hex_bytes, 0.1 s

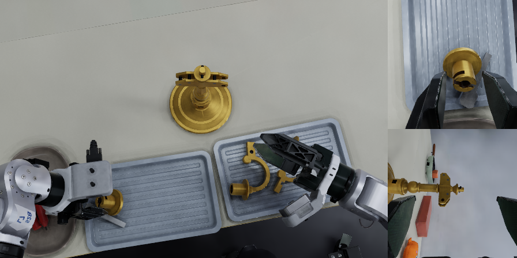R 102 677 137, -89 -1 46, -1 -100 -5, 82. L -149 779 64, 52 85 -8, 13 -17 -98, 35. Camera 822, 0 97 23, 100 0 0

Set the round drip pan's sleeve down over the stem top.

8008008008008008000008037FF81E8008008008D3
